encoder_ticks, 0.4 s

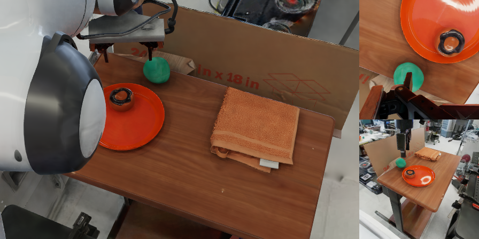R joints 18 37 -2 -89 2 125 -14, 669 198 122, -2 1 -100, -48 88 2, 89. Camera 98 -184 874, 52 24 -82, 42 -91 0
2252,2466,2025,1035,2072,3469,1892,89

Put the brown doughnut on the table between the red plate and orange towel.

2259,2409,2036,936,2056,3524,1853,90
